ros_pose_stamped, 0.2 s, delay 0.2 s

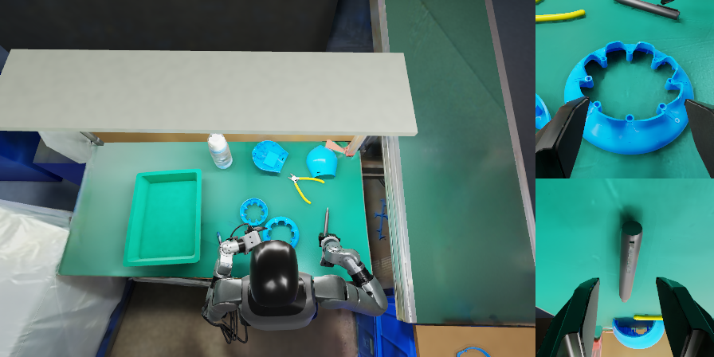R 188 -203 40, 48 -8 -87, 18 98 1, 38. L 179 24 52, 26 -88 -41, -96 -29 1, 70. Camera 30 23 1143, 34 0 -94, -3 -100 -1
right_pose: {position: {x: 0.1878, y: -0.2034, z: 0.0404}, orientation: {x: 0.091, y: 0.963, z: -0.020, w: 0.252}}
right_gripper: {position: 0.0383}
left_pose: {position: {x: 0.1789, y: 0.0235, z: 0.0518}, orientation: {x: 0.675, y: -0.499, z: 0.433, w: 0.329}}
left_gripper: {position: 0.0695}

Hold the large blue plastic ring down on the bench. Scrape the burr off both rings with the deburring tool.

right_pose: {position: {x: 0.2052, y: -0.2075, z: 0.0358}, orientation: {x: 0.093, y: 0.963, z: -0.022, w: 0.252}}
right_gripper: {position: 0.0336}
left_pose: {position: {x: 0.1829, y: 0.0189, z: 0.0415}, orientation: {x: 0.674, y: -0.498, z: 0.437, w: 0.326}}
left_gripper: {position: 0.0685}
